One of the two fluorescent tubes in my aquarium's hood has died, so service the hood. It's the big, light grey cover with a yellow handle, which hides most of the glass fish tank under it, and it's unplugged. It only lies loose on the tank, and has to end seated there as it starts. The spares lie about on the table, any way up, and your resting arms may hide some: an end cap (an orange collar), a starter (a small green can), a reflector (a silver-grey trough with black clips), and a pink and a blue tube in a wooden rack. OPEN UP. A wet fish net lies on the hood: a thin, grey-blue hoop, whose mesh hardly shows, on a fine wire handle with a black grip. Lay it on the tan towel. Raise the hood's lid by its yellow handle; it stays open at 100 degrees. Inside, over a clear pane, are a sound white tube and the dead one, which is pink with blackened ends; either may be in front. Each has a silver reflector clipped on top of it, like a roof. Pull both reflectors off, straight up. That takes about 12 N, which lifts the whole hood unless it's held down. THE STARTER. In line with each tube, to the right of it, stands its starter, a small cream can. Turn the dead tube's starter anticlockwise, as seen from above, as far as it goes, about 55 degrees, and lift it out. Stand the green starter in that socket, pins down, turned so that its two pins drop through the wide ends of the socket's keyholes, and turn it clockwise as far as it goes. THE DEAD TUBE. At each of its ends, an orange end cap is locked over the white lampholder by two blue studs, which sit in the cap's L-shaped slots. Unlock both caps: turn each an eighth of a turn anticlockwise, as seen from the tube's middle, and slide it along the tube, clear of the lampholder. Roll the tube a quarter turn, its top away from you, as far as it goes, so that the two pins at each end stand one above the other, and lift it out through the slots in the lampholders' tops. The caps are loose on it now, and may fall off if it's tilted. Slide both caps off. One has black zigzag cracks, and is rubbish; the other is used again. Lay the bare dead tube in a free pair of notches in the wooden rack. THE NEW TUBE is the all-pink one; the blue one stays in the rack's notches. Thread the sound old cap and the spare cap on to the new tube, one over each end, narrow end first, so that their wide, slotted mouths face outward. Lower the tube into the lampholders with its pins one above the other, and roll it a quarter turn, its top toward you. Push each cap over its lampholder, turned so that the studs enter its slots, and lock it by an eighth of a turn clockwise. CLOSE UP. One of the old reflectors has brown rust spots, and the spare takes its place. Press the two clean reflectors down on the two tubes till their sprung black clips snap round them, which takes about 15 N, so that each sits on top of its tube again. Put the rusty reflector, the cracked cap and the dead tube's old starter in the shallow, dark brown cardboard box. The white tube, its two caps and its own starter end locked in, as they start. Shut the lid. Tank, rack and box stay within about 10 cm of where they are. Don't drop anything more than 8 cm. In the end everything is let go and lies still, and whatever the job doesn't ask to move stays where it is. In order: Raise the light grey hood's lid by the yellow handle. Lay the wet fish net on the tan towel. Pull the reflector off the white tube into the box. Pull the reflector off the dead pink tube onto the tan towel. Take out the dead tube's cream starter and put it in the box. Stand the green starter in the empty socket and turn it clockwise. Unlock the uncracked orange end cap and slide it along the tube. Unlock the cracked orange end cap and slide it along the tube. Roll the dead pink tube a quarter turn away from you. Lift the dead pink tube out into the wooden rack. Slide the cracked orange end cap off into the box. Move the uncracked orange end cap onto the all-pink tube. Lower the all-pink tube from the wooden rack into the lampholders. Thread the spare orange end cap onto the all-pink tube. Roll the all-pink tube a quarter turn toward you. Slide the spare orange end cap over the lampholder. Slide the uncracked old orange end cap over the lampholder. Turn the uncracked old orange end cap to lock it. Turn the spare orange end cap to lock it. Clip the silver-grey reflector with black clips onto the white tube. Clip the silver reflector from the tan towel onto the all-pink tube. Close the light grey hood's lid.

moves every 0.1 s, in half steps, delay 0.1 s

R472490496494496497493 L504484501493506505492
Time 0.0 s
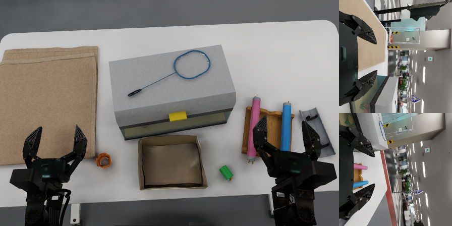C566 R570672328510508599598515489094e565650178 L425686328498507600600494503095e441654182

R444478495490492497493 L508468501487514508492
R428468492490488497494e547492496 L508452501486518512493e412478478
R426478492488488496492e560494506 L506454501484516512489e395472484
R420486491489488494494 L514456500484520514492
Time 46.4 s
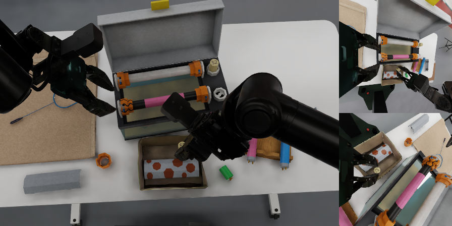C566 R507700311472594520559500581023e591622269 L465669331550587503518493402054e393607258

R502514502
R502514500
R500508498
Re503492504
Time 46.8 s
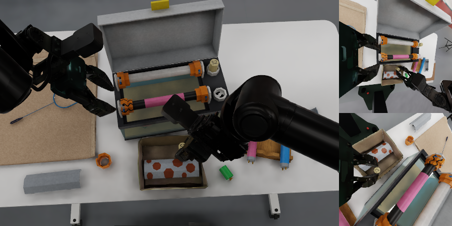C566 R507702311472594520559500581023e591622269 L465669331550587503518493402054e393607258

Re503490504
R503498504
R501498504
hold
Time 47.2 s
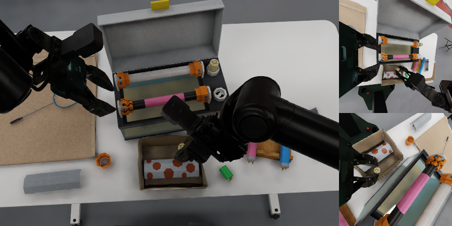C566 R507702311472594520559500581023e591622269 L465669331550587503518493402054e393607258

hold
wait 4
R500500498500502500514
R500500498500502500513
R500500500500500500510
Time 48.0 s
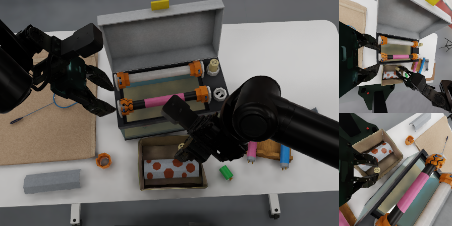C566 R507702311472594520560500580031e591622269 L465669331550587503518493402054e393607258

hold
hold
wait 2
R504456499
R508410497
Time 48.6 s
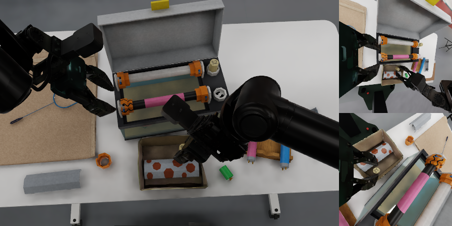C566 R507700310473594519560501580035e592620270 L465669331550587503518493402054e393607258

R531422496490508497500
R556462487479516493500
R550492491483512494500e521464507
R547510492483512494500e520468505
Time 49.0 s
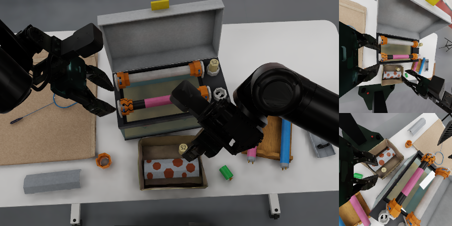C566 R515689308477597512565507575035e595615271 L465669331550587503518493402054e393607258

R555522479477514493500
R550522487483512494500
R548520486483512494500
R547520482478512495500
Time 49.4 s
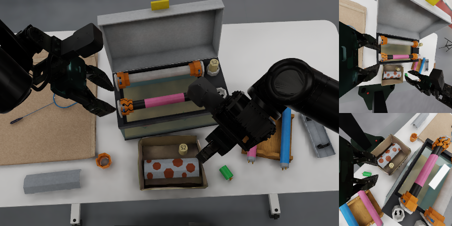C566 R524693304480598500572515568035e598611271 L465669331550587503518493402054e393607258

R552522487481512493500e509476505
R527512492488508496500e507474507
R525508495493506495500
R523508491490506497500
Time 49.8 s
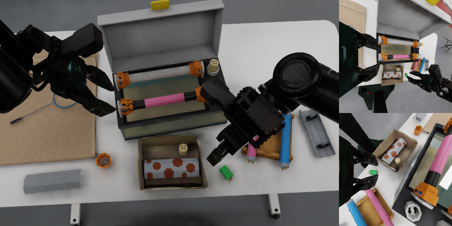C566 R531696302483598491576518562035e599608272 L465669331550587503518493402054e393607258

R525510491488506496500
R519508492490506499500
R513506494494504499500
R513506492494504499500e503480506
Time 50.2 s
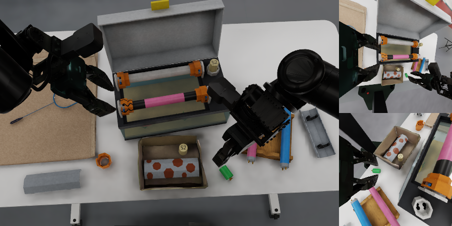C566 R535697301485598486579520558035e599607272 L465669331550587503518493402054e393607258

R515508492492504497500e501478508
R517506496494502497500
R511504495496502499500
R506502497
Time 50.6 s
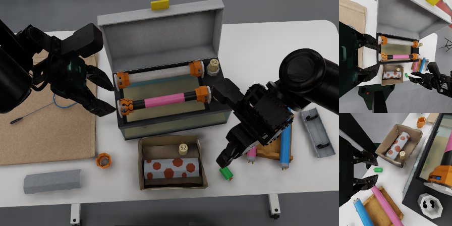C566 R538698300485597483580522555035e599605273 L465669331550587503518493402054e393607258

R504502499
hold
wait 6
R495528489
R491556479498502500500
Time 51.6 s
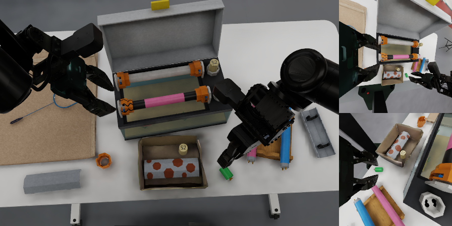C566 R538700300486597483581522555035e599606272 L465669331550587503518493402054e393607258

R489544480
R491528489
R492526499
R492520497e493498505
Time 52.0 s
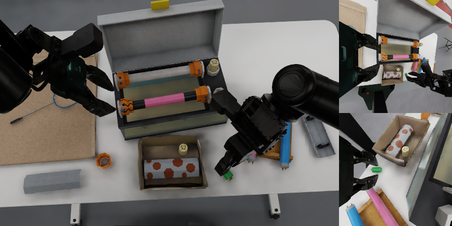C566 R537708296486597482581522554035e598609272 L465669331550587503518493402054e393607258

R494508499e495492507
R499500504502498498494
R498500502500498498494
R498500500500500500488
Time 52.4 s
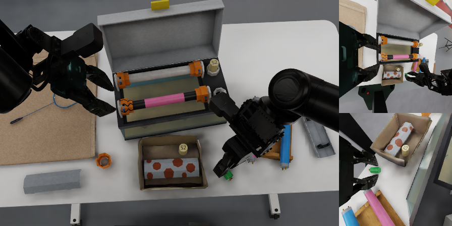C566 R537709296486597481581522554031e598609272 L465669331550587503518493402054e393607258

R498500500500500500488
R498500500500500500488
R496500497500500500488
R498500500500500500488
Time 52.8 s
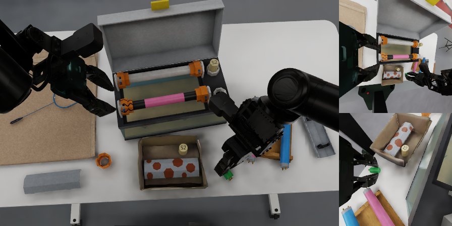C566 R536709296486597482581522554023e598609272 L465669331550587503518493402054e393607258

R500500500500500500494
R500500500500500500494
R500454502503498504494
R499408504505498507504
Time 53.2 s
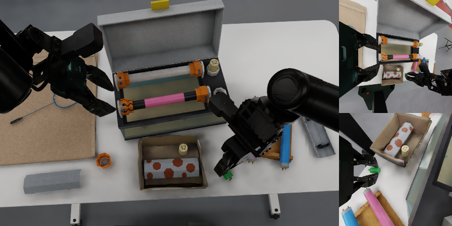C566 R536707295485597481581523554023e600607271 L465669331550587503518493402054e393607258

R500398516516494516500
R498412518525490526500
R498422514524488529500
R494422513524488529500
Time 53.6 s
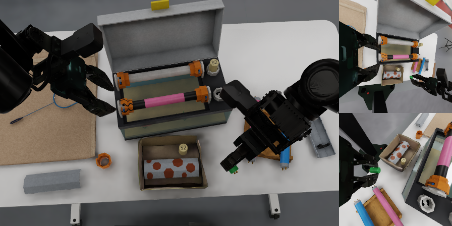C566 R536689298471595492573528562023e611601264 L465669331550587503518493402054e393607258

R494424513524490529500
R496424512524490529500
R498426512525490528500
R498428512527490528500
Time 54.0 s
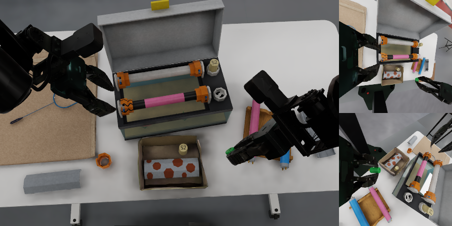C566 R535674300451587505562531572023e623596251 L465669331550587503518493402054e393607258

R498436518524490529500
R499444520523490527500
R498454532525490528500
R497464538525490528500
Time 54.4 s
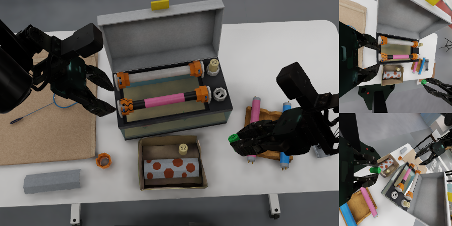C566 R534662306433573515550529582023e629592239 L465669331550587503518493402054e393607258

R500478546523490527500
R503490555521492527500
R502498563521492527500
R499504568521492527500
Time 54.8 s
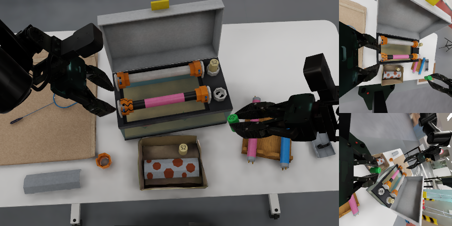C566 R533657316418554520537523590023e630594237 L465669331550587503518493402054e393607258

R501506571521492527500
R503506571523492527500
R503510571523492527500
R501514569521492527500
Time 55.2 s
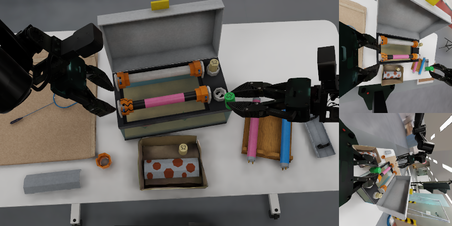C566 R532657330408532520526514596023e624604244 L465669331550587503518493402054e393607258

R502524563519492525500e440586544
R505528553517494520500e434582538
R506522543514498518500
R508522529511500512500
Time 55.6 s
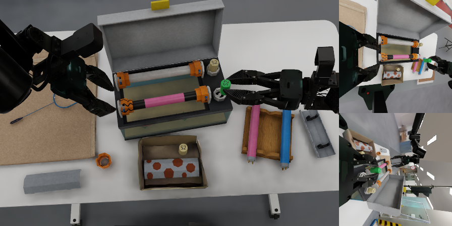C566 R531662339402515517518506598023e613618252 L465669331550587503518493402054e393607258

R505522521507502507500
R504522515503502504500
R503516510503500504500
R503512508
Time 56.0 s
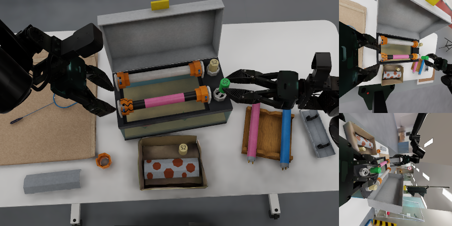C566 R531666342402510516517503599023e606624255 L465669331550587503518493402054e393607258

R505510511504500503500
R503510510503500504500
R503510510
R503506506
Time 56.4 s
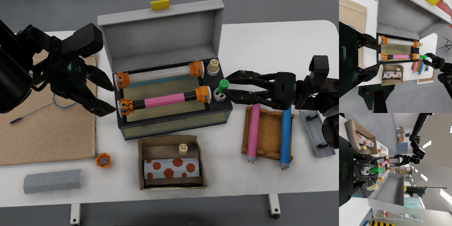C566 R531669343402508516516502599023e602627257 L465669331550587503518493402054e393607258

R503500506
R501496504
R502496502
R502496502
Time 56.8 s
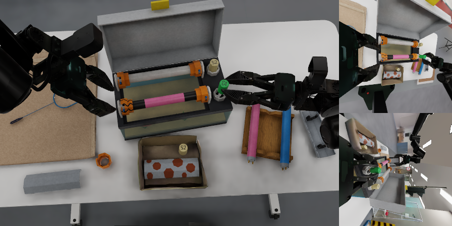C566 R531669343402508516517502599023e601628257 L465669331550587503518493402054e393607258

R501494504
R502496502
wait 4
R498506500502504498500
R496512499504510497500
R495518495503510494500
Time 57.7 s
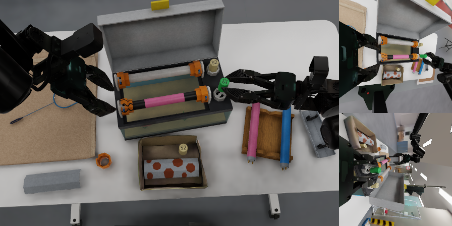C566 R532669344403508521521499598023e602627256 L465669331550587503518493402054e393607258

R495514491501504496500
R497512494
R498516498500502498500
R496516497
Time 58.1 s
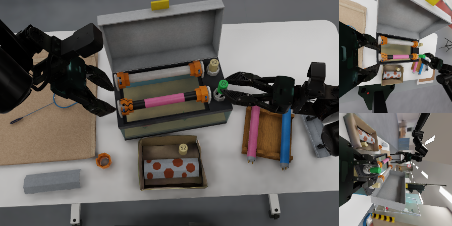C566 R531671344403510524524498597023e603628254 L465669331550587503518493402054e393607258

R496510497
R498506498
R498504498
R500504498
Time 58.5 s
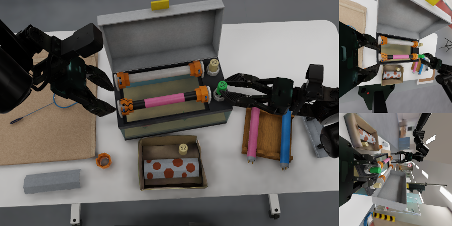C566 R531672344403510524524498597023e603628254 L465669331550587503518493402054e393607258

R498504498
R498504498
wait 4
R500502500
R500506500498500502500
R500510500
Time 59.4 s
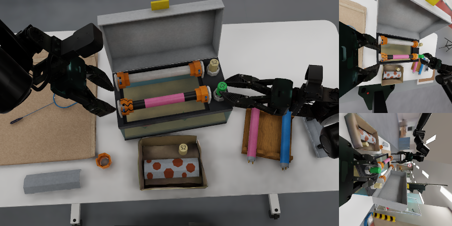C566 R531673343403510524524499597023e603628254 L465669331550587503518493402054e393607258

R500510500
R502510500
R502512500
R500506500
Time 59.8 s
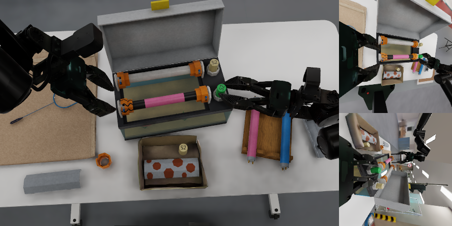C566 R531675343403510524524499597023e601629255 L465669331550587503518493402054e393607258

hold
hold
hold
R502500500500516500500
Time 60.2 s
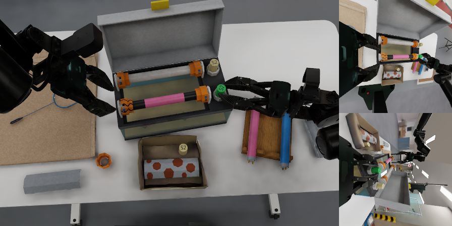C566 R531675343403510524524499597023e602629253 L465669331550587503518493402054e393607258

R502500502500534500500
R499500494500538502500
R499502494498538502500
R501502494498538500500
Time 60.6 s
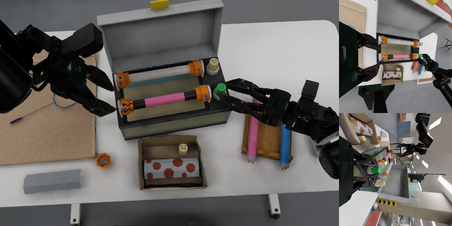C566 R531675344413509549549499587023e610628245 L465669331550587503518493402054e393607258

R501500494498538500500
R501500496500538502500
R499500496500538502500
R501500496498538500500
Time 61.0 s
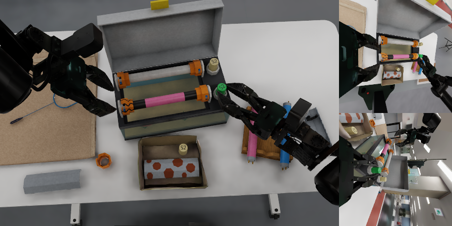C566 R531675345431509572572499569023e615627238 L465669331550587503518493402054e393607258

R501502496498538500500
R501500496500538500500e491522477
R499500496500538502500e483530480
R498502498500536502500
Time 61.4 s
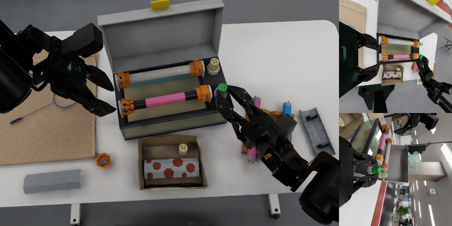C566 R532675345455509589589499546023e614630234 L465669331550587503518493402054e393607258

R498500498500534502500
R498500500498522500500
R498502500498510500500
R498502500500502500514
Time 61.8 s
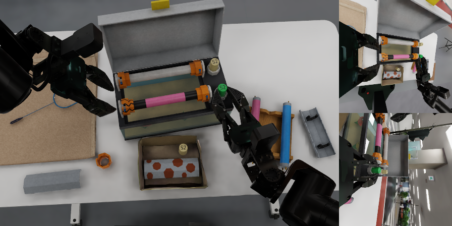C566 R532675345470509595595500530023e611634233 L465669331550587503518493402054e393607258

R498500500500500500510
R498500500500500500508
hold
hold
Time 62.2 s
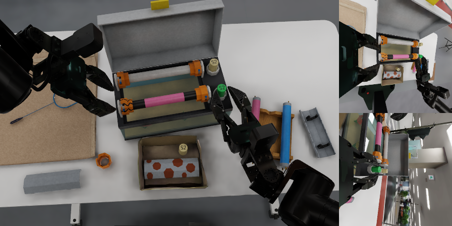C566 R533676345471509595596499529032e611633233 L465669331550587503518493402054e393607258

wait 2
R500484484501492492500
R502468470502486482500
R499472476503480474500
R497484490504478472500
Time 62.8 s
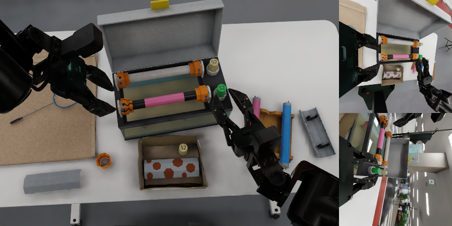C566 R532672340463512592592489538032e616628232 L465669331550587503518493402054e393607258

R500492498504478470500
R502492500506478471500
R500492500506476471506
R500496500504478470506
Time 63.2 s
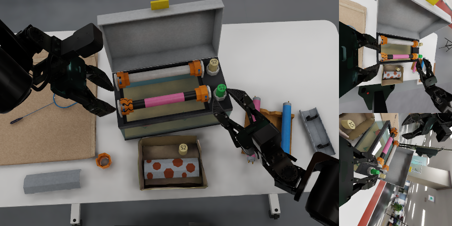C566 R530672339450519585579469553034e621621234 L465669331550587503518493402054e393607258

R502494502504478470506
R500494502506478471500
R501494504506478469500
R500496502504478470500
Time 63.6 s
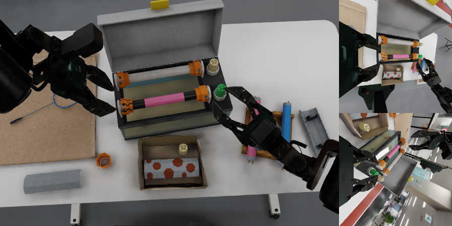C566 R529672338442529576560452564039e623615236 L465669331550587503518493402054e393607258

R501492504506478471500
R500494502506478471500
R500494502506478471505
R499494504506478471505
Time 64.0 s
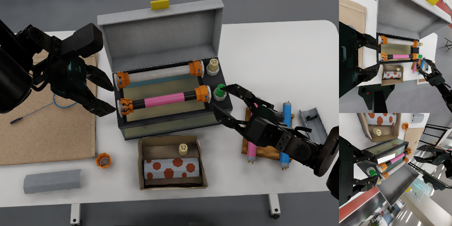C566 R528672337437540566536440571040e624611238 L465669331550587503518493402054e393607258

R499494504506480471506
R499494504506480471500
R498494502504478470500
R497494504504478472500e494498511
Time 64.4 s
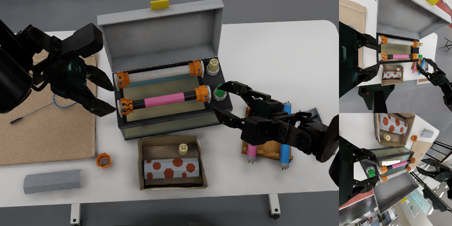C566 R527673337437553557510433573046e624608241 L465669331550587503518493402054e393607258

R496492503506478473500e494502513
R499492504506478473500
R501492506504488484500
R501492508
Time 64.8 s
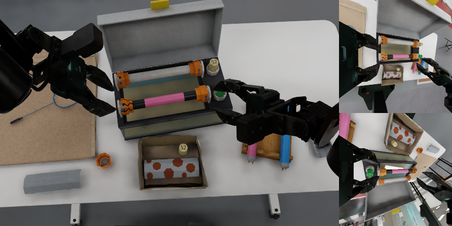C566 R526672336439562550488431571046e623608243 L465669331550587503518493402054e393607258

R503500504
R503500504
R503498504
R504498503
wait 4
R482514516500500498507 L514528500500498498500
R464528529502500498507 L528554502
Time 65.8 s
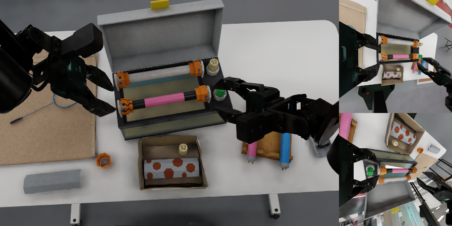C566 R526673338440562550488430571047e622609245 L465670332550587504519494402054e393608258

R462530525500500500506 L529554496
R480524517 L521538497
R492512513 L510520499
R495508505 L506512499
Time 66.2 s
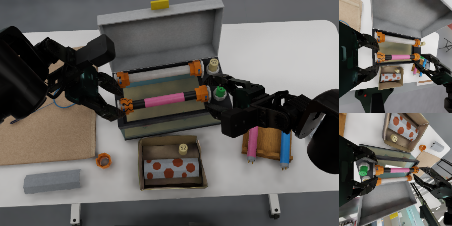C566 R520677342439562550488430571053e618613249 L470678331550586503519493402054e396611259

R498504502500500500495 L502506500498500500495
R500502500500500500495 L500504500498500500495
R500502500500500498490 L500502498500500500490
R500502500500500500490 L500500500500500500490
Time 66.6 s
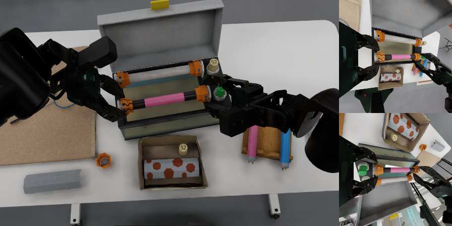C566 R520677343440562551488430570048e617614250 L470679331550586503519492402049e396612259

R498502500500500500490 L500500500500500500490
R500500500500500500490 L500500500500500500490
R500500500500500500490 L500502500500500500490
R498500500500500500495 L500500500500500500495
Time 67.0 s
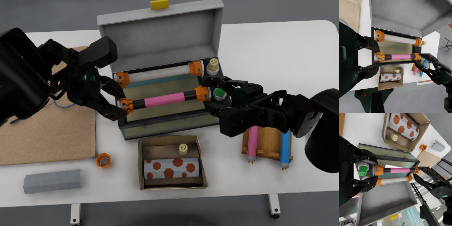C566 R520677342440562551488430570042e617614250 L470679331550586503519492402044e396612259

R498500500500500500495 L500500500500500500495
R500500500484500498495 L500500500516500504495
R500500500469500494505 L498500502531500506505
R498498500465500493500 L498502498537500507500
